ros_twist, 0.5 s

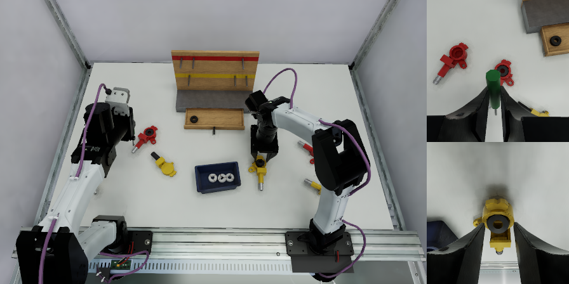R 279 -146 42, 6 0 -100, -5 -100 0, 37. L 330 279 175, 88 -13 -47, -15 -99 -1, 15. Camera -174 16 938, 50 0 -87, 1 -100 0

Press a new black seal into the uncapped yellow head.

right_twist: {linear: {x: 0.001, y: 0.001, z: 0.001}, angular: {x: 0.00, y: 0.00, z: 0.00}}
right_gripper: {position: 0.037}
left_twist: {linear: {x: 0.000, y: 0.000, z: 0.000}, angular: {x: 0.00, y: 0.00, z: 0.00}}
left_gripper: {position: 0.000}
